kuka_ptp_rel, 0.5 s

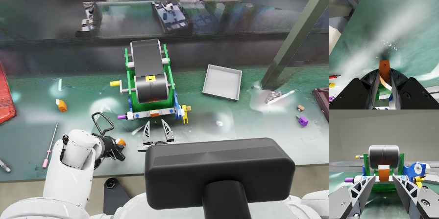R joints -82 -79 13 -76 10 -21 -68, 383 59 116, 100 9 2, 9 -100 -1, 46. L joints 107 -73 -93 -109 -150 -44 58, 347 202 37, 38 -32 -87, 65 76 0, 23. Camera 11 48 872, 50 -3 -87, -5 -100 0

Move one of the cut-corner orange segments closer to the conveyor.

R: GRIP(46.6)
L: PTP_REL {A1 -0.25, A2 -2.40, A3 -0.91, A4 1.77, A5 2.50, A6 2.27, A7 0.80}
L: GRIP(0.0)
